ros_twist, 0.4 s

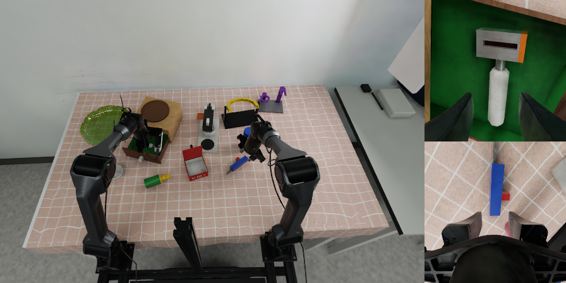R 352 -227 66, 12 8 -99, 78 61 14, 41. L 441 213 69, 23 3 -97, -97 8 -23, 39. Camera -158 -44 950, 55 -3 -83, -6 -100 0

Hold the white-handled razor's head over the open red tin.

right_twist: {linear: {x: 0.002, y: 0.000, z: -0.007}, angular: {x: 0.01, y: 0.00, z: -0.01}}
right_gripper: {position: 0.042}
left_twist: {linear: {x: 0.014, y: -0.002, z: -0.064}, angular: {x: 0.00, y: 0.00, z: 0.00}}
left_gripper: {position: 0.040}
